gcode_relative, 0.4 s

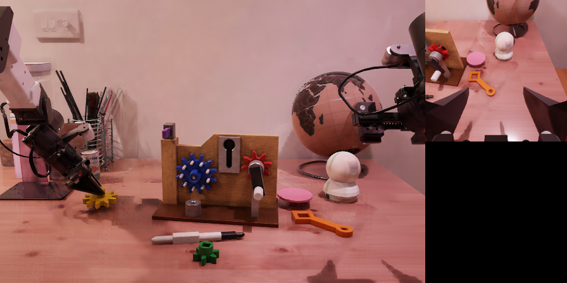R 245 -283 213, 82 2 -57, 2 -100 -1, 74. L 472 251 41, 24 -60 -76, 93 36 1, 22. Camera -338 -16 350, 97 1 -23, 2 -100 0

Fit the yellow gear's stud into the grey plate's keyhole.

T1 G91 G1 X0.0 Y0.0 Z0.0 A0.0 B0.0 C0.0 S75.6
T2 G91 G1 X-3.4 Y-2.3 Z16.4 A0.7 B-2.4 C-0.7 S0.0
